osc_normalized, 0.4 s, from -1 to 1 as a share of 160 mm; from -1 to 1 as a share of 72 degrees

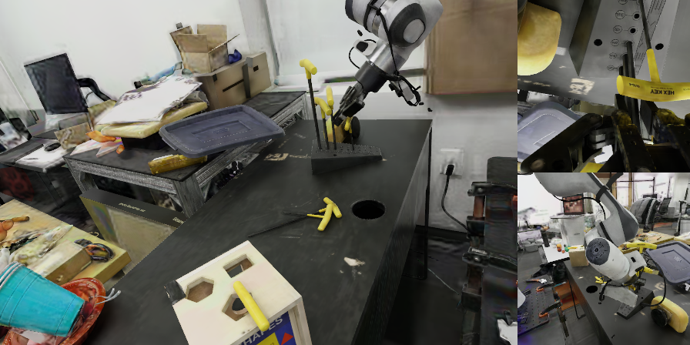R 540 -277 124, 63 27 -73, -41 91 -1, 20. Camera 231 539 463, 54 -70 -47, -84 -50 -22

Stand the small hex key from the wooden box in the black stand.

[-0.336, 0.386, 0.309, -0.088, 0.064, 0.286, 0.55]
